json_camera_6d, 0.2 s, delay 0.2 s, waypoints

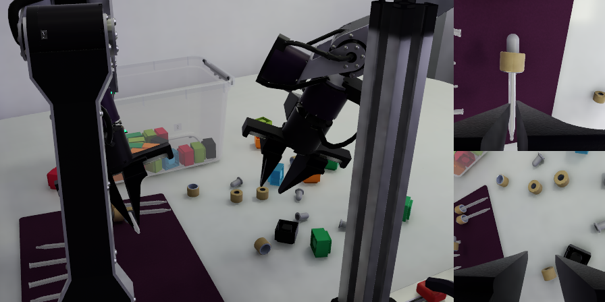R 72 49 830, -37 73 57, 93 29 23, 28. L -135 99 781, 26 92 29, 91 -33 24, 5. Camera 518, 0 -89 -46
{"right": {"position": [0.072, 0.049, 0.830], "rotation": [-0.001, -0.614, 0.790, 0.930, 0.290, 0.227], "gripper": 0.028}, "left": {"position": [-0.135, 0.099, 0.781], "rotation": [-0.318, -0.198, 0.927, 0.912, -0.329, 0.243], "gripper": 0.005}}

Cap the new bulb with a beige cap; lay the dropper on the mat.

{"right": {"position": [0.134, 0.039, 0.859], "rotation": [-0.162, -0.584, 0.796, 0.957, 0.104, 0.271], "gripper": 0.027}, "left": {"position": [-0.131, 0.095, 0.801], "rotation": [-0.581, -0.152, 0.799, 0.792, -0.330, 0.513], "gripper": 0.000}}
